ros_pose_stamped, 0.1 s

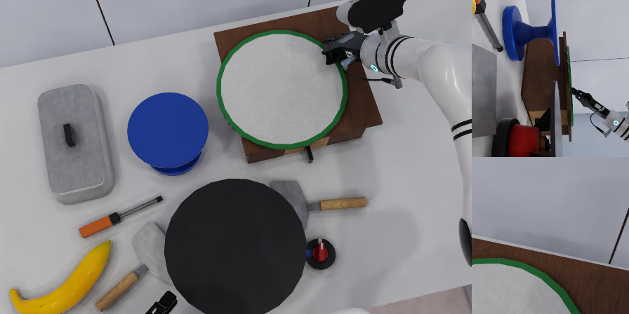R 571 -262 130, 62 20 -76, 31 -95 0, 0. L 213 103 134, 61 -79 -10, 7 -7 99, 26. Camera 109 27 1024, 32 -8 -94, -25 -97 0
right_pose: {position: {x: 0.5715, y: -0.2620, z: 0.1297}, orientation: {x: -0.927, y: -0.146, z: -0.341, w: 0.053}}
right_gripper: {position: 0.0000}
left_pose: {position: {x: 0.2129, y: 0.1034, z: 0.1341}, orientation: {x: 0.701, y: 0.243, z: 0.213, w: 0.635}}
left_gripper: {position: 0.0257}

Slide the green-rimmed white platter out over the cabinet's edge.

right_pose: {position: {x: 0.5631, y: -0.2478, z: 0.1267}, orientation: {x: -0.928, y: -0.147, z: -0.337, w: 0.056}}
left_pose: {position: {x: 0.2292, y: 0.1140, z: 0.1452}, orientation: {x: 0.712, y: 0.241, z: 0.211, w: 0.625}}
left_gripper: {position: 0.0259}
